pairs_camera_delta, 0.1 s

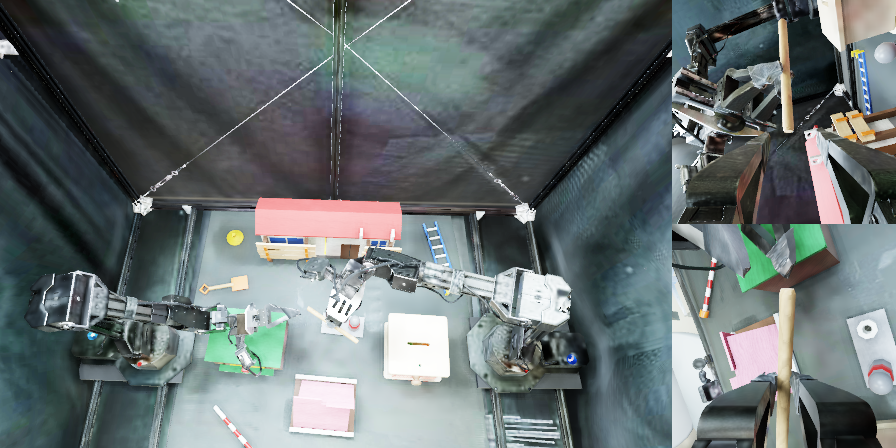R -9 226 1028, -38 68 63, 37 -51 78, 8. L -94 207 1038, 100 -4 5, -4 18 98, 35. Camera 1238, 2 -43 -90

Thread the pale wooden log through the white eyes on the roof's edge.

R: position x=+0 y=+0 z=+0 rotation rx=+0.0 ry=+0.0 rz=-0.1 grip=-6 | L: position x=+24 y=-4 z=-1 rotation rx=-0.1 ry=+1.4 rz=+1.0 grip=+1
